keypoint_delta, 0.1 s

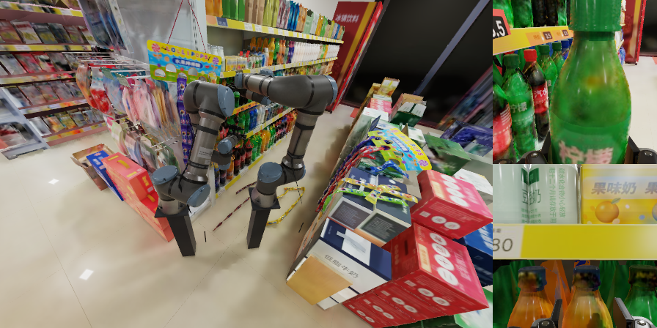R -92 286 1191, -81 -7 58, 58 1 81, 50. L 3 573 1042, 27 21 94, 96 0 -28, 62. Camera 1346, 6 63 77, 100 -9 0

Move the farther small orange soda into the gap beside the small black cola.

R497496504497500496503500503 L500500500462500511538500489
